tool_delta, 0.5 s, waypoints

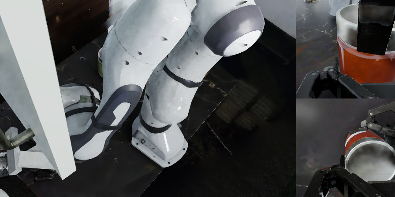R -153 903 322, 0 100 0, -100 0 0, 78. L -141 969 328, 91 30 29, 30 0 -95, 81. Camera 1004, 13 85 51, 99 -15 0

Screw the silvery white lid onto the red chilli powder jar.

R501499500500500506459 L500501501500500500460
